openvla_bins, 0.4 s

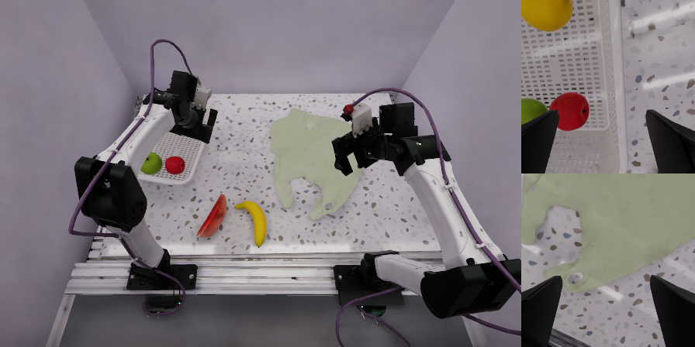R 253 -49 744, -31 -14 94, 84 -50 20, 87. L -216 -127 854, 1 -2 100, 96 29 -1, 85. Camera 850, 0 -50 -87

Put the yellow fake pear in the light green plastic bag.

128 128 128 128 128 128 255 88 90 177 124 135 157 255
